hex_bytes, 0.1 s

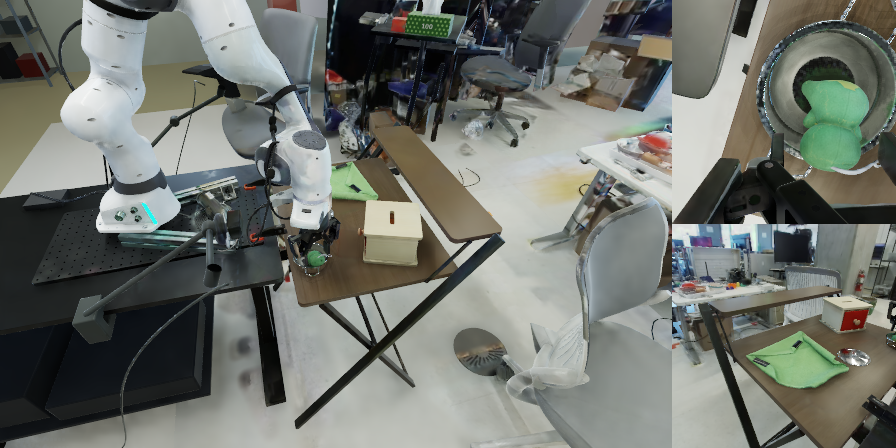R -54 684 656, 0 100 0, 82 0 57, 65. Camera 733, 0 66 75, 100 0 0

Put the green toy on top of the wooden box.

800800800800800800436
